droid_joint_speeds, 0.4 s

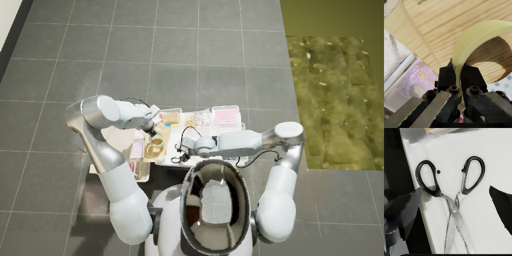R joints 17 65 -81 109 88 -42 23, 343 101 97, 15 40 -90, 96 -29 3, 72. L joints -64 -69 143 -100 -121 25 8, 426 277 125, 0 0 -100, -64 -77 0, 7. Camera 43 46 1288, 35 0 -94, 3 -100 1

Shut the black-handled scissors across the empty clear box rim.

[0.35, 0.43, -0.32, -0.27, 0.42, 0.03, -0.10, 0.22, 0.14, -0.05, 0.02, 0.07, -0.03, -0.10, -0.02, 1.00]
